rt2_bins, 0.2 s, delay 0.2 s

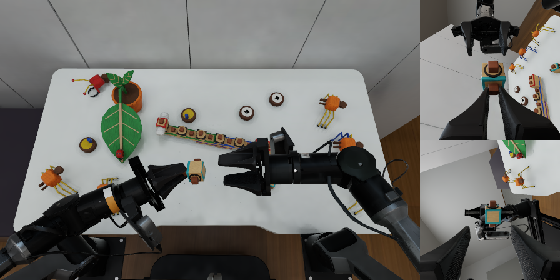R 144 -44 344, 5 97 -22, -33 -19 -92, 61. L 149 52 316, 43 -90 -2, -36 -15 -92, 13. Camera -1 -1 854, 38 -1 -93, -2 -100 1

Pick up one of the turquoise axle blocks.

0 128 128 127 128 128 128 97 128 128 128 128 128 129 254
